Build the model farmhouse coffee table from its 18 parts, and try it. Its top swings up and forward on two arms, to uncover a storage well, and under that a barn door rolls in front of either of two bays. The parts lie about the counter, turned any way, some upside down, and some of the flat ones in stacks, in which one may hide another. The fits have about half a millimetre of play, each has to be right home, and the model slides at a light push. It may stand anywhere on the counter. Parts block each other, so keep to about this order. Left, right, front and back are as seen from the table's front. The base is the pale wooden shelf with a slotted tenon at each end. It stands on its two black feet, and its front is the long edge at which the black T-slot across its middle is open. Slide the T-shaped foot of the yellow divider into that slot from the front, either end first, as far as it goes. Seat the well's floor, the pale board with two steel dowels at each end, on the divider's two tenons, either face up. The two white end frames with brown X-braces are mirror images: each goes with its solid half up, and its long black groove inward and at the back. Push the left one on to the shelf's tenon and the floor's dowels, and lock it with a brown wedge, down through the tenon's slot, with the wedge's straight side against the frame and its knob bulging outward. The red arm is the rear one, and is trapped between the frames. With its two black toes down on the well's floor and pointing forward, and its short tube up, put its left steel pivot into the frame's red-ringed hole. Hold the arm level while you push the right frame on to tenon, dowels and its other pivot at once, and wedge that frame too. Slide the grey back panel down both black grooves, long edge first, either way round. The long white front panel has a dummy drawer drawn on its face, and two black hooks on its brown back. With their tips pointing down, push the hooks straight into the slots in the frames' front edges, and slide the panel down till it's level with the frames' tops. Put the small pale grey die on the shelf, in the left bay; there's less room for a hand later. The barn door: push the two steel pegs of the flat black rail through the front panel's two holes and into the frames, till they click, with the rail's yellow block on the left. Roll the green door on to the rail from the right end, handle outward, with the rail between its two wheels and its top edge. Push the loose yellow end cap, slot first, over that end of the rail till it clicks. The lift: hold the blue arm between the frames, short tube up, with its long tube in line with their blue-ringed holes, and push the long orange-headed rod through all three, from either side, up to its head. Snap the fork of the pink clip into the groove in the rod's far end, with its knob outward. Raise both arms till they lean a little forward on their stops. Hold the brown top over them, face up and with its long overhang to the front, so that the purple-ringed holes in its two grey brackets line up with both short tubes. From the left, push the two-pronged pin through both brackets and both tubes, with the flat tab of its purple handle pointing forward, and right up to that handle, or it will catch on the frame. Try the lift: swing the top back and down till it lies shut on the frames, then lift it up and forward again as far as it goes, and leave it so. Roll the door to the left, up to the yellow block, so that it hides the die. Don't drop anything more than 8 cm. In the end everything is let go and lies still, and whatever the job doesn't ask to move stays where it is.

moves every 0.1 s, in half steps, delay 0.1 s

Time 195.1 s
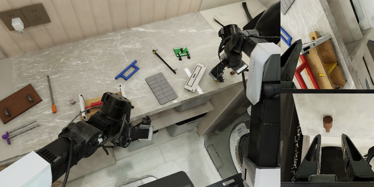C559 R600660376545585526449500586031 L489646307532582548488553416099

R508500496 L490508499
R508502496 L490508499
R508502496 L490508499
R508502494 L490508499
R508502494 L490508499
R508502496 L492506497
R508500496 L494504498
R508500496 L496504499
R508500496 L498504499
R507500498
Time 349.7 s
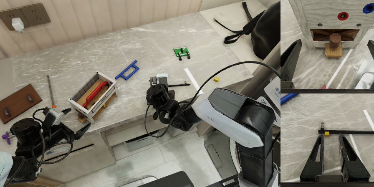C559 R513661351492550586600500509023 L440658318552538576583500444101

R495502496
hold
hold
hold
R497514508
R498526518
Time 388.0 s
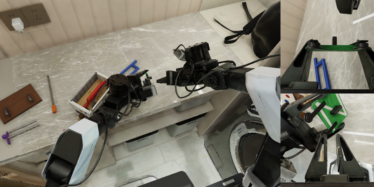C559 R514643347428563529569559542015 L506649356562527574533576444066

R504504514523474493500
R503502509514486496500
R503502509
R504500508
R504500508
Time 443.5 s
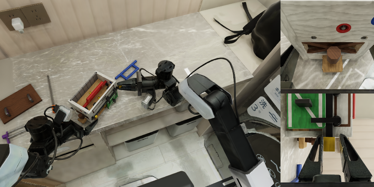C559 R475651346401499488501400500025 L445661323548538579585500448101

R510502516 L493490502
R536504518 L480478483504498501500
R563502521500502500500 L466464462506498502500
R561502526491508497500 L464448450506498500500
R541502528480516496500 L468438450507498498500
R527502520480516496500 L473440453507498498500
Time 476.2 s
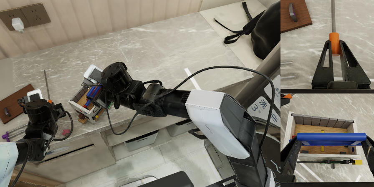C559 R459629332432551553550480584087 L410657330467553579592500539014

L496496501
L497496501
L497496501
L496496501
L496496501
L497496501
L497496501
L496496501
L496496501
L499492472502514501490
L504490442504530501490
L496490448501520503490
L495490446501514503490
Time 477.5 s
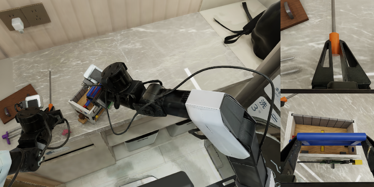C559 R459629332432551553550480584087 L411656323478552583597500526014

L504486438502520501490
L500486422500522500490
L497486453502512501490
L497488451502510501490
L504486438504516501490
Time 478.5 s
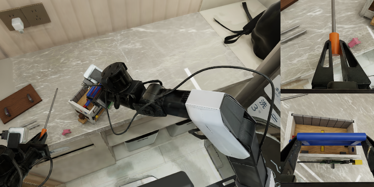C559 R459629332432551553550480584087 L415651296505551586600500494014

L499490451502508501490
L500492449500510500490
L508488437502520501490
L506486424502520501490
L499488453502508501490
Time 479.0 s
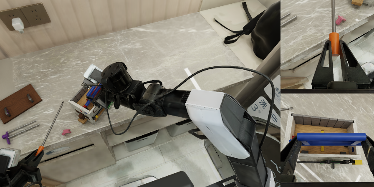C559 R459629332432551553550480584087 L417649281520550584597500477014

L499490460502510501490
L507488454501520503490
L505488453499518502490
L499484472504510501490
L506490481502518501490
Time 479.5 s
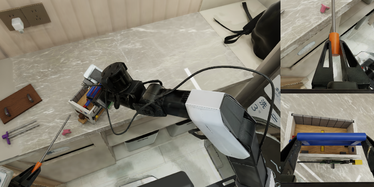C559 R459629332432551553550480584087 L419647270532549581593500464014

L514494484502530501490
L507496492501520498490
L500500506
L504500512
L508500513500504500490
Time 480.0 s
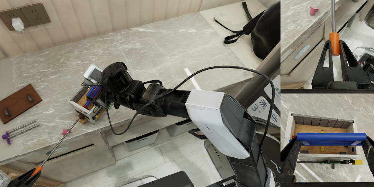C559 R459629332432551553550480584087 L421646269542549577588501452014

L511500510
L511500512
L511498512
L506500506
L504502501
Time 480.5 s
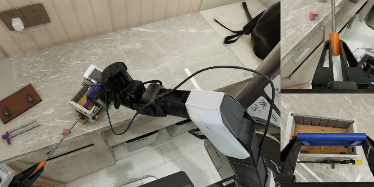C559 R459629332432551553550480584087 L423645272543548576587502450014

hold
hold
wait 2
R499510497501498498490 L506502502
R497518497499496496490 L507504504498502499490
R499528497 L508504507
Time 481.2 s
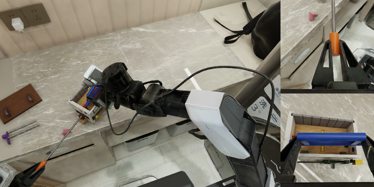C559 R459630332432551553550480584087 L424646272544549576586501450014

R500532500 L508502509
R501538498498500499490 L508500509
R499536497 L508500509
R499524497 L505502504
R497516497495500503490
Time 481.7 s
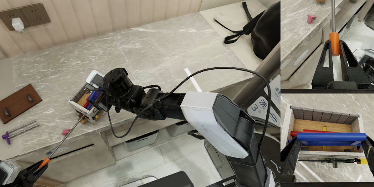C559 R459635332432551552550480584087 L425646275544549575586501449014

R496512494490500505490
R499514497488500504490
R499514497488498504490
R499514497491498503490
R501514498491498503490
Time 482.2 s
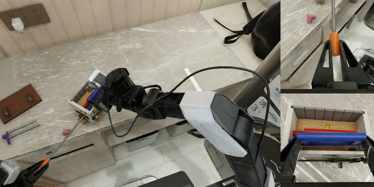C559 R459637332429552548550489586087 L425646274544549575586501449014

R500514500491500503490
R500514500490500505490
R500514500490498505490
R500514500491498503490
R499512502493500502490
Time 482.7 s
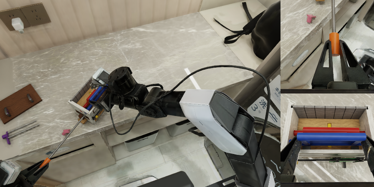C559 R459639332426552544550499586087 L425646274544549575586501449014

R501510503
R501508503
R500506500
R500504500
hold
R498504499
R498504499
hold
R500506500
R500506500
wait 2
L499498504
L500496506
L500496506
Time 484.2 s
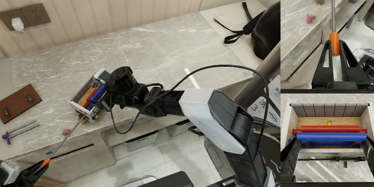C559 R459640333426552543551500586087 L426646275544549575586501449014

L500496506
L502498507
L502498507
L502498507
L502498507
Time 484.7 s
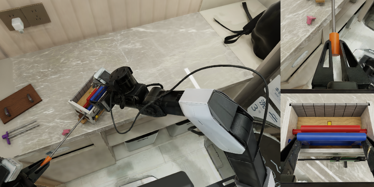C559 R459640333426552543551500586087 L426646276544549575586500449014

L504498508
L504498508
L503498505
hold
hold
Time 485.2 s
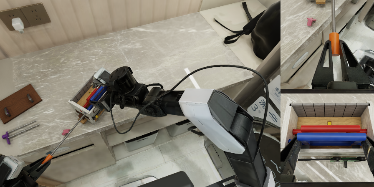C559 R459640333426552543551500586087 L426646277544549575586501449014

hold
L503500503
L505502504
L507502504499500502490
L506500506
L506500506
L506502506
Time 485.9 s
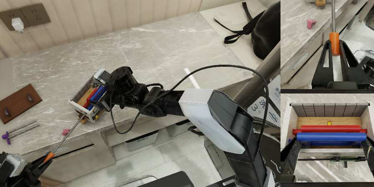C559 R459640333426552543551500586087 L428646279543549575586502450014

L506502508502500501490
L507500511
L506498508
L506498508
L505500510
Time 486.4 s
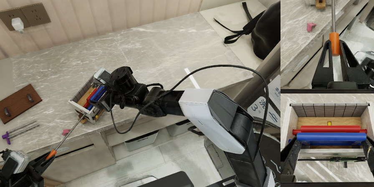C559 R459640333426552543551500586087 L429646281543549576586502450014

L504500508
hold
hold
hold
L506500508
L510500516
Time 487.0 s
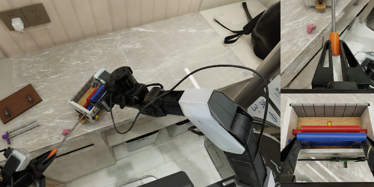C559 R459640333426552543551500586087 L430646282543549576586502450014

L514500521
L514500521501500503490
L515498524
L515498524
L513500523
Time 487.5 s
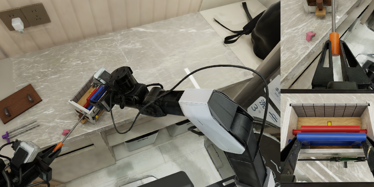C559 R459640333426552543551500586087 L433646288542549576587503450014

L510500520
L510500516
L506500508
L506500508
L506498513
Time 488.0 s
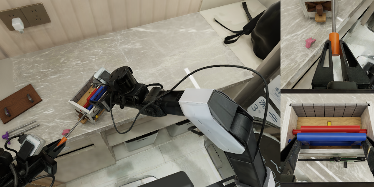C559 R459640333426552543551500586087 L435646291542549576586503450014

L508500515
L508498513
R496500494 L508498509
R494500492 L506498506
R494500492 L506498506
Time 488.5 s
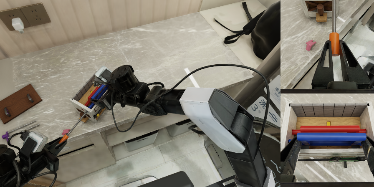C559 R460640334427552544552500586087 L435646292541550576587503450014

R494500492 L505498504
R494500492 L505498504
R494500492 L505498504
R494500492 L505498504
R494502492 L505498504
R494500492 L505498504
R494500492 L505498504
R494500492 L505498504
R494500492 L505498504
R494500492 L505498504
R497500497 L503498499
R499498502502498501490 L498498493502500501490
L498498493
R501500504 L494498492499498502490
R501498504 L493500489
R503498505 L494500492
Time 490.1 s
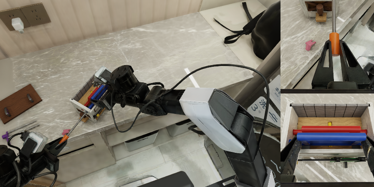C559 R460640334427552543551500586087 L435646292541550576587503451014

R502498507 L496500494
R502498507 L495500496
R502498507 L495502496
R504500508 L495502496
R504500508 L495502496
R504500508 L497502497
R502498507 L497502497
R502498507
R504500508
R504500508
R502500507
R502498507
R504500508 L504500508
R504500508 L509500518501502503490
R504500508 L511500523
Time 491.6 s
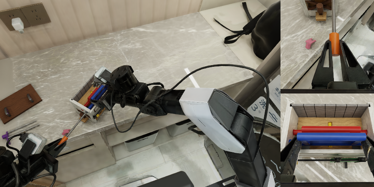C559 R460640334427552544551500586087 L435646292541550576587505450014

R503498505 L515498526
L517496527
R497498495 L517494525
R494498492 L520494523
R492500487 L520492523
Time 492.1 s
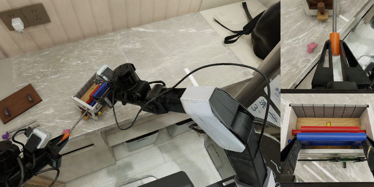C559 R462639337428552546553497585087 L436647295539552576587506451014

R490500484 L522492524505504497490
R489502484497494501490 L523490525505504497490
R485502480496494501490 L522490522505504497490
R485502476495494503490 L522488518505504497490
R483502475495492503490 L518488514505506497490
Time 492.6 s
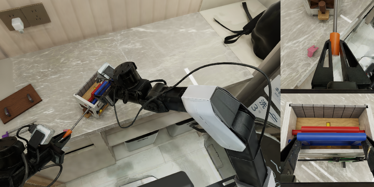C559 R463639338429552548554496584087 L437647297538552576588506452014

R483502473495492503490 L518488514506506496490
R483504473495492503490 L519488513506506496490
R486504479495494503490 L514488509505504497490
R486502479495494503490 L512488508
R486502479495494503490 L514488509
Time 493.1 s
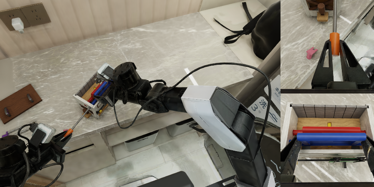C559 R462639338429552547553497585087 L438647298539552576587505451014

R486502479495494503490 L514488509
R486504479496494501490 L512488508
R486504479496494501490 L512488508
R486502479497494503490 L514488509
R486502479497494503490 L514488509
R486502479495494503490 L512488508
R486502479495494503490 L512488508
R490504484496494501490 L509486505503504499490
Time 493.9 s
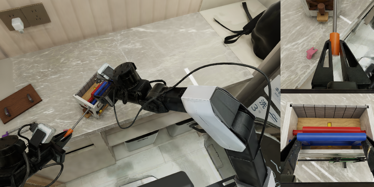C559 R462639338429552547553497585087 L438647298539552576587505451014

R493506489496496501490 L504486501
R496506494 L501488498502502501490
R500506500 L497492497499500502490
R504506506497500501490 L495492496
R508506513 L493494496499500502490
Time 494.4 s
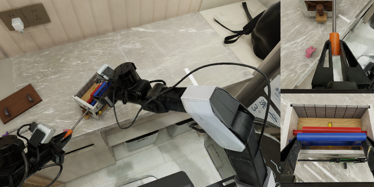C559 R462639337427552545552499586087 L438647297540553575587504450014

R508506513 L494494498
R507504511 L497494501
R507504511 L499494504
R507504511 L501496504
R508504509 L501496504
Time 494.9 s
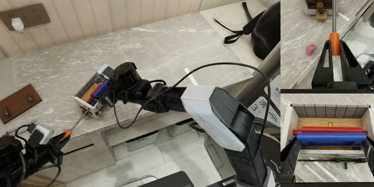C559 R462640337427552544551499586087 L437646296540554574587504450014

R508504509 L501496504
R508502509 L501496504
R508502509 L501496504
R508502509 L501496504
R507502511 L501496504
R507502511 L501496504
R508502509 L499496504
R506502508 L499496504
R506502508
R507502511
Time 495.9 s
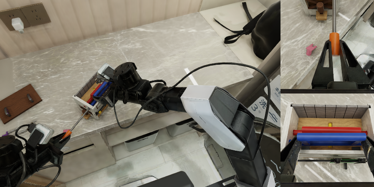C559 R462640337427552544551499586087 L437646296540554574587504450014

R507502511
R508504509
R508504509
R508502509
R508502509 L504500508499502502490
R506502508 L510502516
R506502508 L513502519
R506502508 L513502519498502499490
R504504506 L513502517
R504504506 L511502516
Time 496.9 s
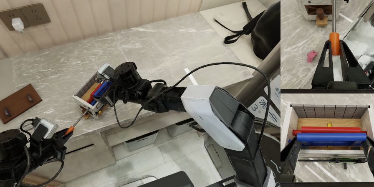C559 R462640337427551545552500585087 L439646301540555574586506449014

R504502506 L510502514
R504502506 L509502511
R504504506 L509502511
R504504506 L509502511
R504502506 L508502509
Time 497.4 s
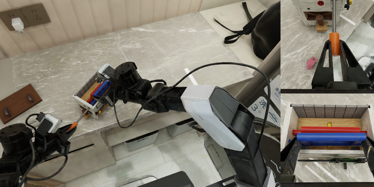C559 R462640337427551545552500585087 L441646304540555573586506449014

R504504506 L505502504
R504504506
R505504504
R504504506
R504502506 L501504498
R504502506
R504502506
R504502506
R504502506
R504502506
R505504504
R505504504
R504502506
R504502506 L504500506
R504502506 L508500513498502499490
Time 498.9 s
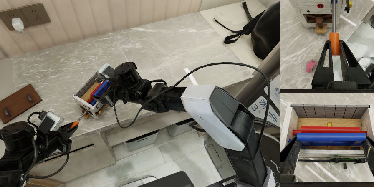C559 R462640337427551545552500585087 L442646305540555574586505449014

R504502506 L511498518
R504502506 L514498521
R503500505 L514498521
R503502503 L513498519
R503502503 L510498516
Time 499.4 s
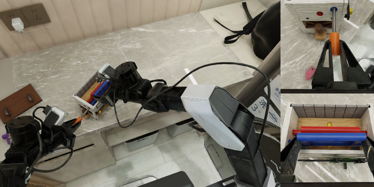C559 R462640338427552544552500585087 L444646309541555573586505449014

R503500503 L510498516
L510498516
L510498514
L507498511
L504498506
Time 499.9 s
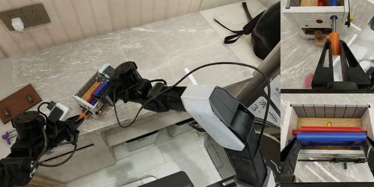C559 R462640338427552544552500586087 L446646312541555573586505448014

hold
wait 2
L504498506
L507498511500502500490
L508498513
L508498513
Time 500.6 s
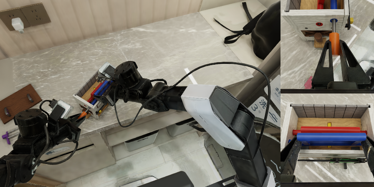C559 R462640338427552545552500585087 L447646314541555572585505448014

L510500514
L510500514
L509498511499500502490
L507500511
L507500511
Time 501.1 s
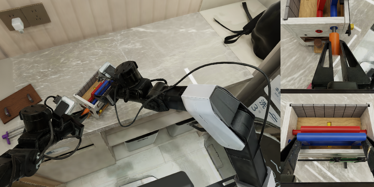C559 R463640338427552545552500585087 L449646317541556572585505448014

L508498513
L504500506
hold
hold
hold
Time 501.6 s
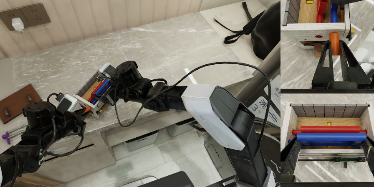C559 R463640338427552545552500585087 L450646318541556572585505448014

R500496500499502502514 L501504498498502499514
R502494501499502504513 L500504500499502502510
R500494500499500502510 L500504500499500502506
R499494502 L501504498
R499494502 L501504496
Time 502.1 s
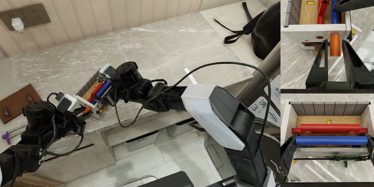C559 R463640338427552545552500585098 L450646319540555573585506448023

R499494502 L501502496
R518482489 L489490475
R537468478 L476478456
R537464478510494501500 L476474456497492497500
R528468484518488502500 L479478468494482494500
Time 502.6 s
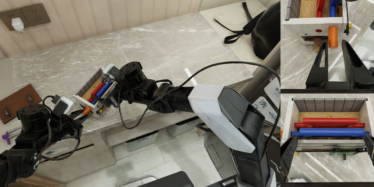C559 R468636335427551545551497586098 L447642314540555573586505450023

R520484492523482501460 L489494475489476490507
R516494497527478501460 L493500483485472487507
R514496502529478501460 L498502487486470485500
R514496502529480501460 L497500489487470487500
R513494504531480502472 L499502489487470487500
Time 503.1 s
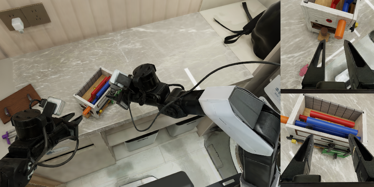C559 R471635333418541540532475591036 L444641311525559577597490476029

R514496502529478501488 L499504489485470487500
R515502505529478501500 L499504491487472487500
R515506507529478501500 L496502492487470487500
R514506509529478501500 L496508492485470487500
R514506509529480501500 L498510493485472487500
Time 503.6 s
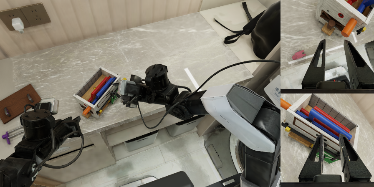C559 R474634333410531531512449585025 L442642309509566575597477508029

R514508509528480499500 L496512494485470487500
R514508509528478499500 L494510494485470487500
R515506511529478501500 L496512494485470489500
R515508511529478501500 L495512496485470489500
R515510511530480499500 L495514496485470487500
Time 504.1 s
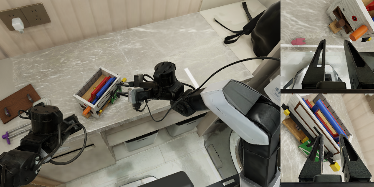C559 R477636334405524518495428569025 L439643308497573568586467539029

R513508513529480501500 L493514496485470487500
R513506513529478501500 L493516496485470487500
R515508513528478499500 L495514496485470487500
R515508513528478499500 L492516497485470489500
R513508513527478501500 L490516499485468489500
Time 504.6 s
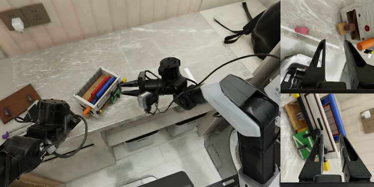C559 R480638335403522504482412543025 L437645308488581558565463566029

R513508511527480501500 L491516497485468487500
R513508511528480499500 L489516496485470487500
R513506511528478499500 L489516496484470486500
R513504513527478501500 L488518498484468486500
R513504511527478501500 L488518498484468486500
